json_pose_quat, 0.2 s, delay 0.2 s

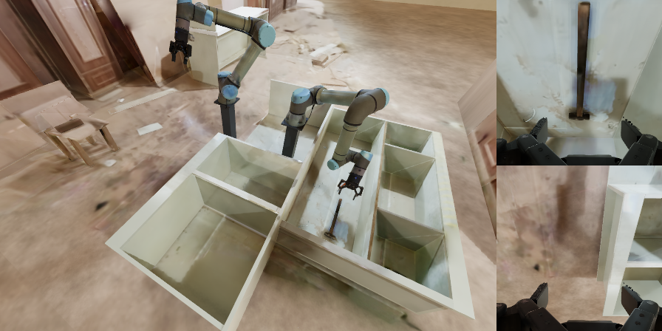R 371 -363 881, 48 1 -87, 1 100 2, 87. L 303 819 220, 62 0 -78, 0 100 0, 87. Camera 1253 590 1354, -58 -32 -75, -48 88 0
{"right": {"position": [0.371, -0.363, 0.881], "rotation": [0.250, 0.007, 0.968, 0.008], "gripper": 0.087}, "left": {"position": [0.303, 0.819, 0.220], "rotation": [0.330, 0.002, 0.944, 0.000], "gripper": 0.087}}

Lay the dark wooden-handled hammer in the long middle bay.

{"right": {"gripper": 0.088}, "left": {"position": [0.303, 0.819, 0.229], "gripper": 0.088}}
